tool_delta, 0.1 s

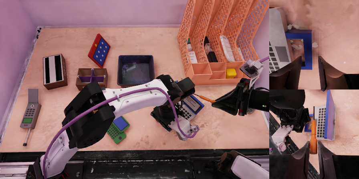R 281 516 233, -75 47 47, 65 39 65, 13. L 118 679 234, 19 97 -18, -77 3 -64, 34. Camera 701, 0 88 48, 100 0 0

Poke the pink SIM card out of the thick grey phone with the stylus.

R500500500500500500487 L496515483493500496501
